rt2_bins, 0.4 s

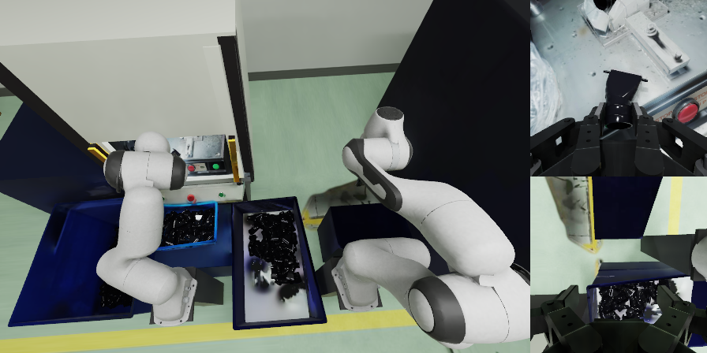R 324 -387 295, -4 0 -100, -100 2 4, 85. L 650 482 28, 62 -19 -76, -46 -87 -16, 29. Camera -121 -18 1128, 49 -1 -87, -7 -100 -2

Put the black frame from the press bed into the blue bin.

0 128 128 128 128 128 128 0 91 128 133 121 136 127 254
